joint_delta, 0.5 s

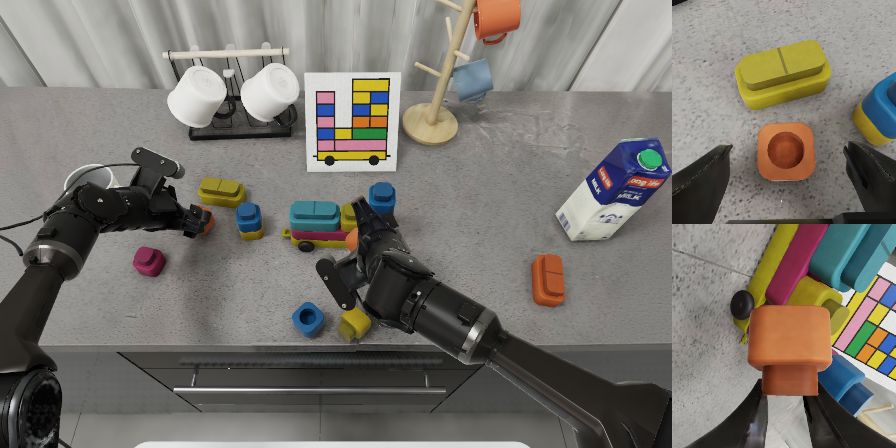R joints 49 91 -77 -43 56 -49, 340 -68 136, 72 -2 -70, 62 47 63, 24. L joints 3 94 -71 -33 39 50, 429 261 80, 58 -26 -77, -41 -91 0, 65. Camera -3 5 697, 55 -1 -84, 0 -100 1

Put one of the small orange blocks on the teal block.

R534563399449552271476 L500500500500500500499
